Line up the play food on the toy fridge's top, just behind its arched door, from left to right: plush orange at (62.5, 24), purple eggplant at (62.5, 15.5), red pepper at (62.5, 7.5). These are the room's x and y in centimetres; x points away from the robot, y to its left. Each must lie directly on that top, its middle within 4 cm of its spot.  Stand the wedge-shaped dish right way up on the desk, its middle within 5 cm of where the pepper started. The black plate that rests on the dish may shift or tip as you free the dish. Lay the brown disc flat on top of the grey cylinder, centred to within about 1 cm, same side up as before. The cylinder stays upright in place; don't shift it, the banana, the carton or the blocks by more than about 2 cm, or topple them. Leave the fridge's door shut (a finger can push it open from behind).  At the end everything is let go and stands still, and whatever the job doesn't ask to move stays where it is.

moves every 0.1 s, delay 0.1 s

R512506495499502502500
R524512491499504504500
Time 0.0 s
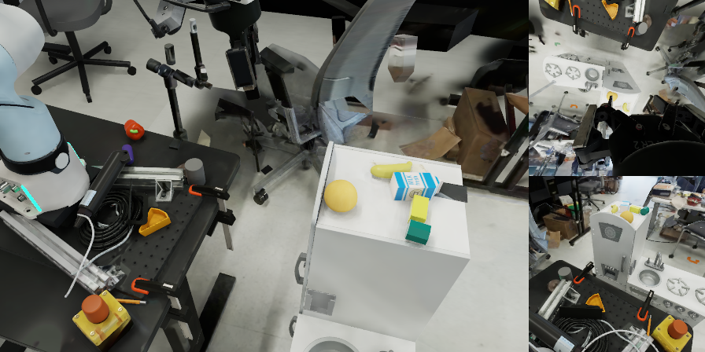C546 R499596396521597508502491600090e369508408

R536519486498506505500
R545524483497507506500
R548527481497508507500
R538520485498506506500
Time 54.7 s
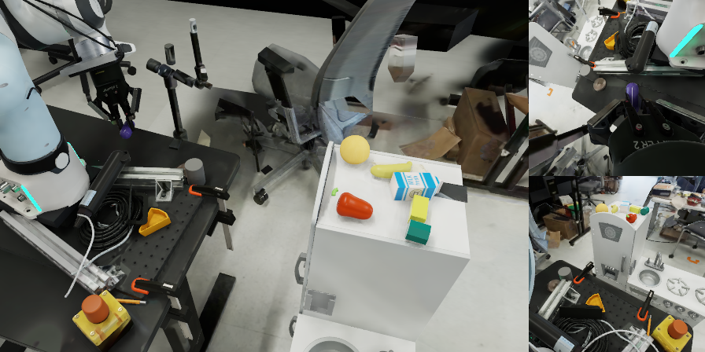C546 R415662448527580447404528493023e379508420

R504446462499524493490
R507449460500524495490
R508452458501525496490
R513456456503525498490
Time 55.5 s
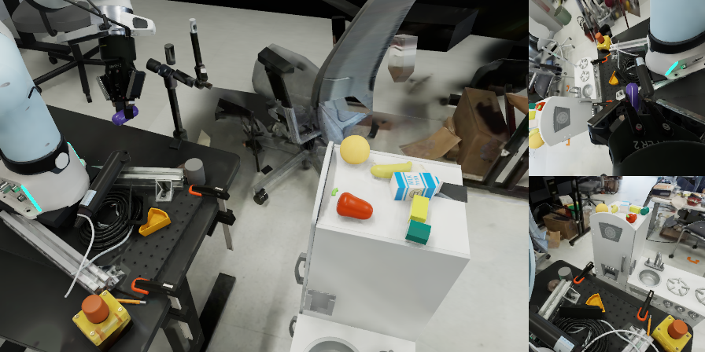C546 R426637428504580440418537543023e354512400

R518483472503511502490
R521485477503509502490
R525485481504508502490
R532485480505509503490
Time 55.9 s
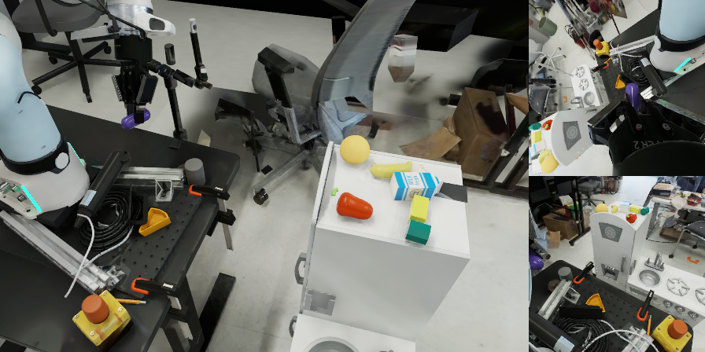C546 R434633419496582443426536557023e352513402

R527489485505507503490
R530492487505507504490
R533495489505507504490
R539495489505507504490
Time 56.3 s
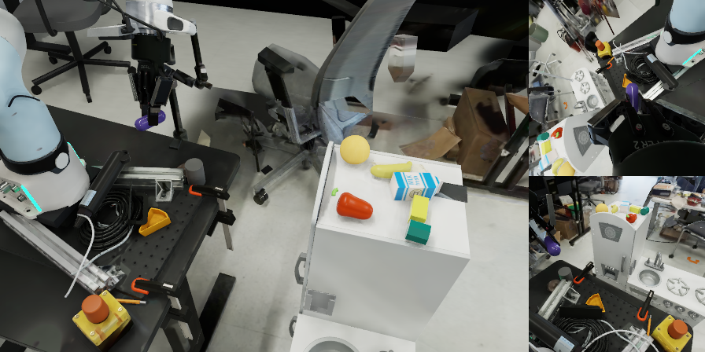C546 R444630413491585448433534566023e355511405

R532496492504505504490
R534497493504505505490
R536497494505506504490
R541497493505507504490
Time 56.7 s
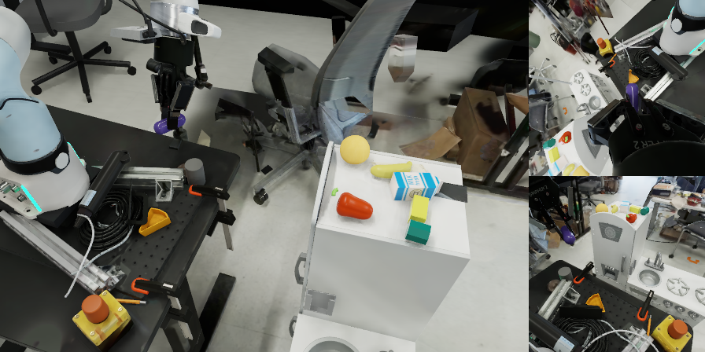C546 R455629409486586452440531573023e366508408

R534497495504505504490
R536498496504505504490
R538498497504505504490
R543497497505506503490
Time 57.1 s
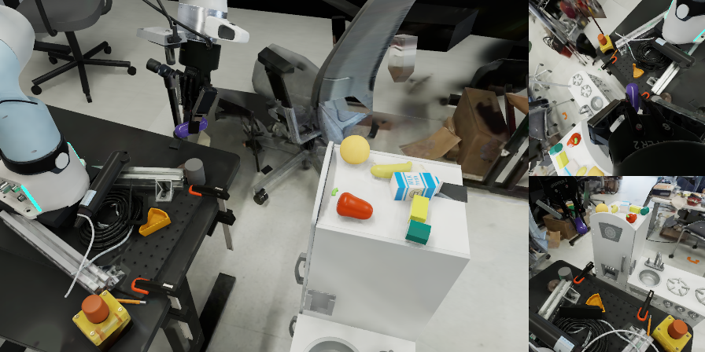C546 R465628405482588456446529579023e376507409

R535497498504505503490
R537497499504506504490
R538496500503507504490
R541494500503508504490
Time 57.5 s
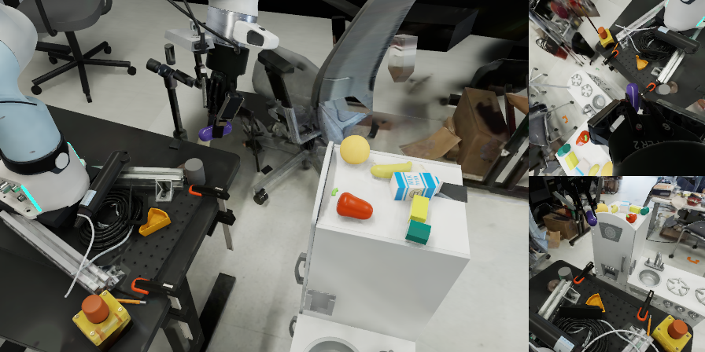C546 R479628402478590461453525585023e390507408

R533494502503507504490
R534495503503509504490
R535495505503510504490
R539494507504512504490
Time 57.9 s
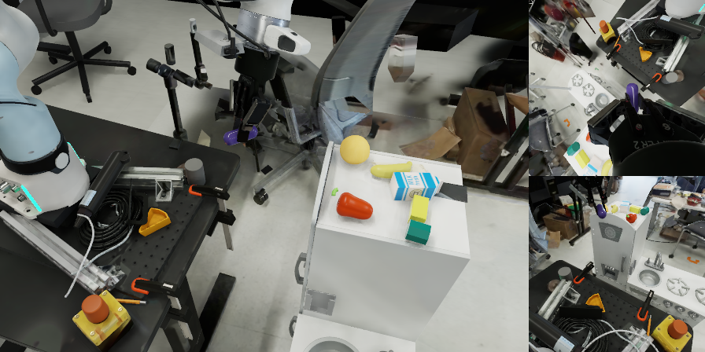C546 R490627398476590464459524588023e400509407

R531494510504510504490
R533496511504511504490
R535496511504511504490
R540495512504513504490
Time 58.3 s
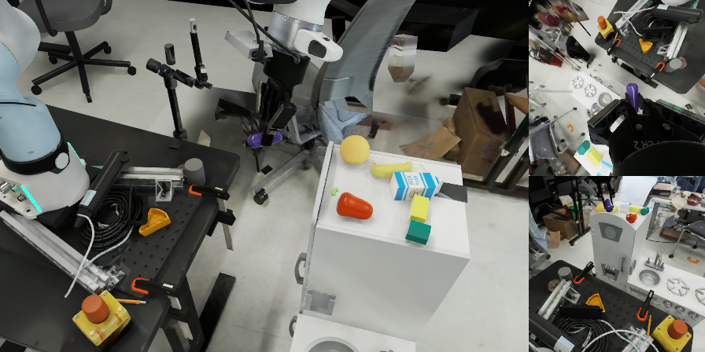C546 R501626395472591468469523592023e412512406

R533496513505511504490
R535498514505511504490
R537500514505512504490
R542500514505513504490
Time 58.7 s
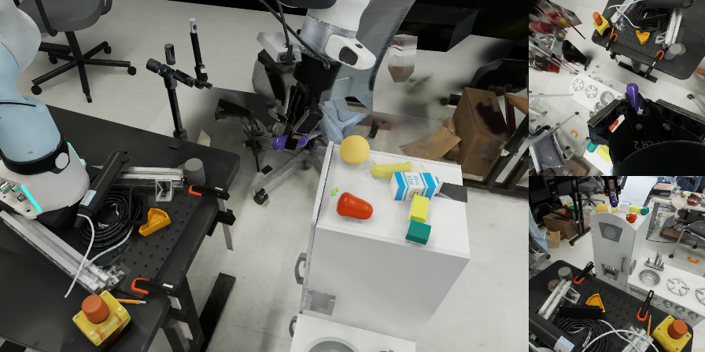C546 R514626392469591473481522596023e424518404

R535499516505511504490
R536503517505511504490
R538506518505512504490
R542508518505514503490
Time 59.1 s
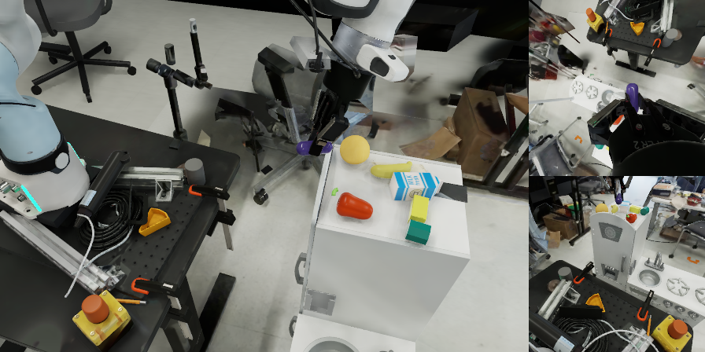C546 R526628390465591478493521597023e435526403

R535507519505511503490
R533514520505511503490
R531520521505510503490
R533525521506511503490
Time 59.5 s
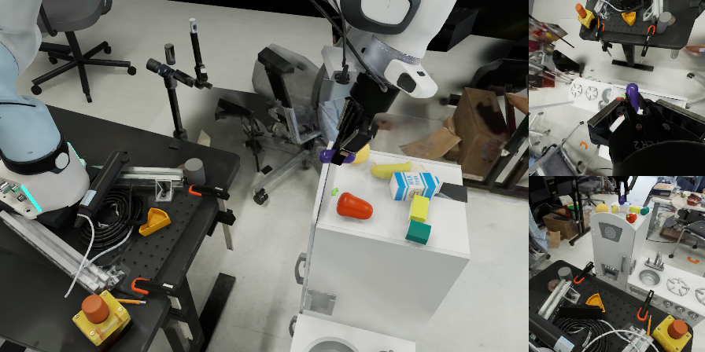C546 R536632389463591482504521598023e445536402

R526520522506509503490
R521526522505507503490
R516527523505505503490
R512527525505504503490
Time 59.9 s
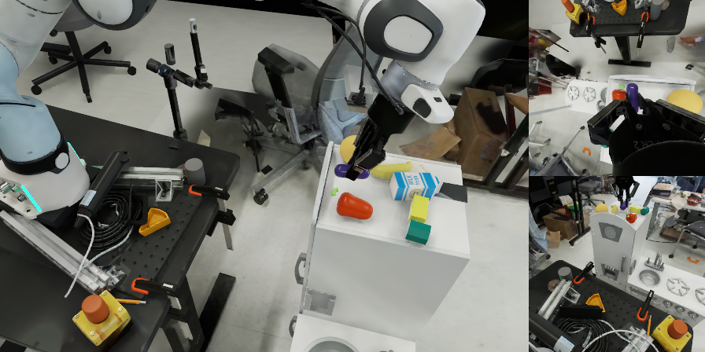C546 R544641388461591486514520597023e454549400

R508523525505504502490
R504518525505503502490
R502513525505502502490
R501508525505501501490
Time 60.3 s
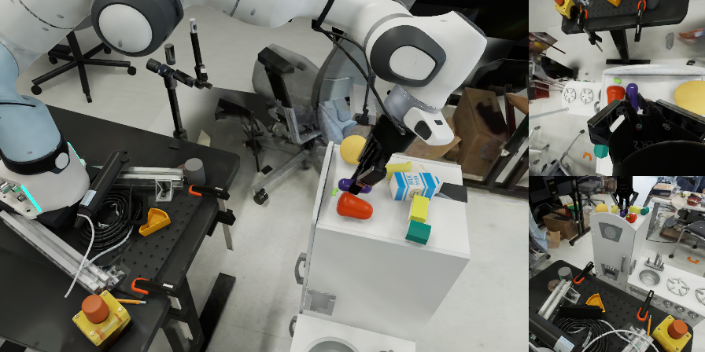C546 R547651388459591488518521596023e458559400

R500505525505500501490
R500504525505500501490
R500502525505500500490
R501500525505500500490
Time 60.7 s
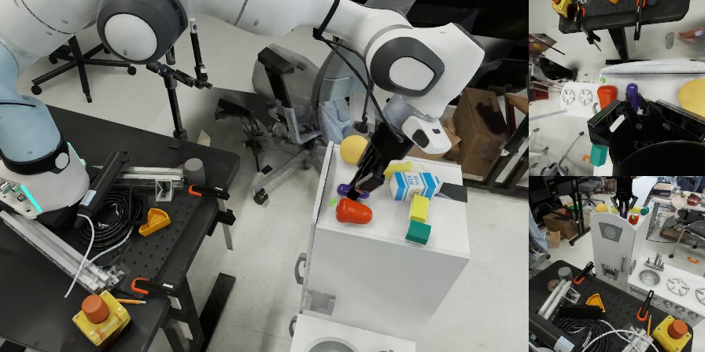C546 R547656388458590488519521596023e459562400

R500498525505499500490
R500496524506499500490
R500495524505499500490
R499495524505499501490
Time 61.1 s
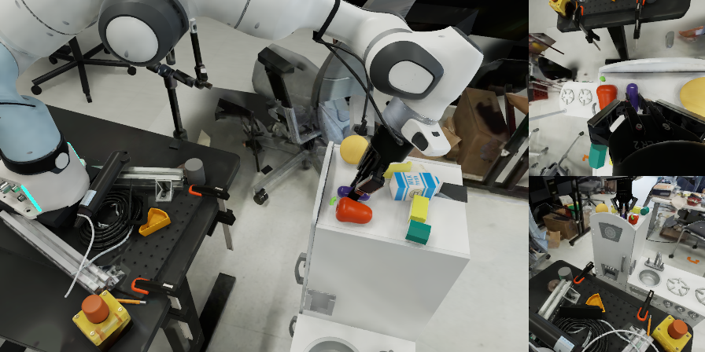C546 R547657388459590488519521596023e460562400

R499495524505499501490
R499497524505499501490
R498499522505499501490
R498500516503499501490
